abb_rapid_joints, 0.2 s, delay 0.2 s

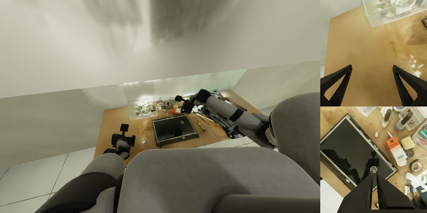R joints -23 43 -36 -115 1 64 -46, 507 -134 140, 18 30 -94, 86 -51 1, 8. L joints 55 44 18 -149 27 41 16, 344 280 79, 72 14 -68, -1 -98 -21, 89. Torso joints 678. Base. Camera 64 61 672, 69 -3 -73, -3 -100 2
T_ROB_R: MoveAbsJ [-22.7,43.3,-35.8,-115.4,0.9,63.9,-46.4], vmax, fine, tool0;
T_ROB_R: g_MoveTo 7.6;
T_ROB_L: MoveAbsJ [54.6,44.0,18.5,-149.3,27.4,41.0,16.5], vmax, fine, tool0;
T_ROB_L: g_MoveTo 88.8;
Set_torso [677.6];
Set_base [0.0,0.0,0.0];

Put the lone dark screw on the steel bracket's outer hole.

T_ROB_R: MoveAbsJ [-19.1,47.0,-35.9,-112.3,-0.9,53.5,-46.9], vmax, fine, tool0;
T_ROB_R: g_MoveTo 8.0;
